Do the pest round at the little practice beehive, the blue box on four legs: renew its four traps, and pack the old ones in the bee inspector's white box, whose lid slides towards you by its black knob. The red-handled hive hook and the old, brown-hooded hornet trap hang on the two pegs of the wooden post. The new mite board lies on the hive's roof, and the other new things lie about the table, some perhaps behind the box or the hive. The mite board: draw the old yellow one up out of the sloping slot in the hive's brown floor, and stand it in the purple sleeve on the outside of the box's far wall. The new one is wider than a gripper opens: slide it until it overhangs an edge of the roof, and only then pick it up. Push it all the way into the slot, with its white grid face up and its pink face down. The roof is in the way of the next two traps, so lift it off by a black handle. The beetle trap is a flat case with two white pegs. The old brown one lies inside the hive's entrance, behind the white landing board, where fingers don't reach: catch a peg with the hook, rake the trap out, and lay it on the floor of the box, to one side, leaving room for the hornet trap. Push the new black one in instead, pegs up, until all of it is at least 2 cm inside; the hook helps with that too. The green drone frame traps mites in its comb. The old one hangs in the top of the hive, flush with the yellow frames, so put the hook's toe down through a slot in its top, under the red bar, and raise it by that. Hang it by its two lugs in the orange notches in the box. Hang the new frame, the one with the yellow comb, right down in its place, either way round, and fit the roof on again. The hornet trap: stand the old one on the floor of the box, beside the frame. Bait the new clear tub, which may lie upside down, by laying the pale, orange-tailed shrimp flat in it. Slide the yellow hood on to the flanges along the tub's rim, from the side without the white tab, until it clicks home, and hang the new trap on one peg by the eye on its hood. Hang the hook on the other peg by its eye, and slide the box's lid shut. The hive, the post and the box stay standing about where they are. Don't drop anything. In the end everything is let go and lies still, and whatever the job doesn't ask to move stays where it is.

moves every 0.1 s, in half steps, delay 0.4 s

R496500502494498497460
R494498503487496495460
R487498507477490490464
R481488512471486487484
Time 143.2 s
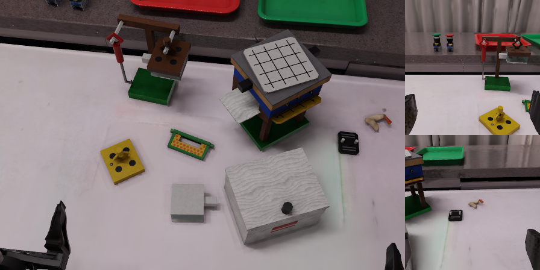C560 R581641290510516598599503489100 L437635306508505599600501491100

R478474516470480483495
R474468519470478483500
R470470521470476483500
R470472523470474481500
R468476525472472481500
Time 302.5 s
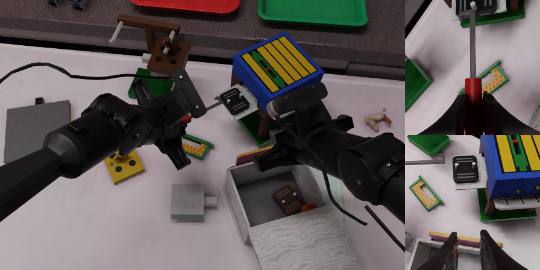C560 R532636335468568566590499544019 L490649348530579553549535420015

R502488504511502507500 L500518498
R503490506511502507500 L500516498
R501490506511502507500 L500516498
R499490506511502507500 L500514498
R497490508509502505500 L500508498
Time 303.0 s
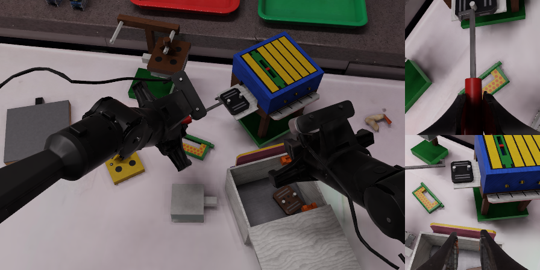C560 R536633330466562571591500542019 L491650348531579554549535421015

R495492515507502505500 L500504500
R494496517504502504500
R492498519
R490498519
R490500519
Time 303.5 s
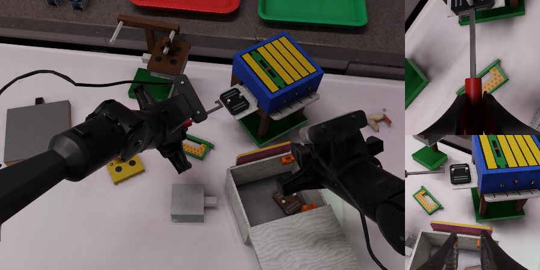C560 R537631328466558574591500542019 L491652348530579553549535420015

R490500519
R490500517
R491500513
R495498509
R496496504
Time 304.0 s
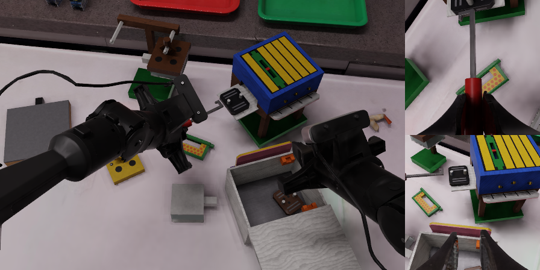C560 R537631329466557575591501541019 L491652348530579553549535420015

R496498502
hold
hold
hold
hold
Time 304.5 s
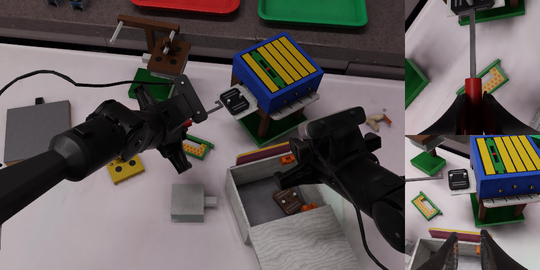C560 R537631330466556575591501541019 L491652348530579553549535420015

L504506502
L510512503498502502490
L517510506
L521504510
L524492514
L526488515
L530486517502498498490
L534486521
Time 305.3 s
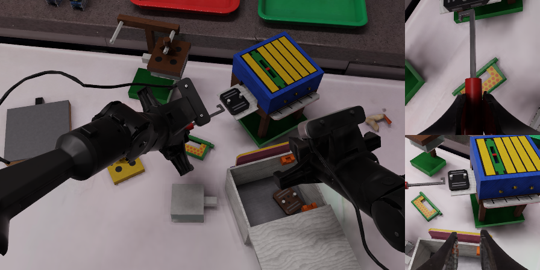C560 R537631331466556575591501541019 L492655349529580552547535419015

L536486522
L538484522502500498490
L538484522
L538482522
L539480524
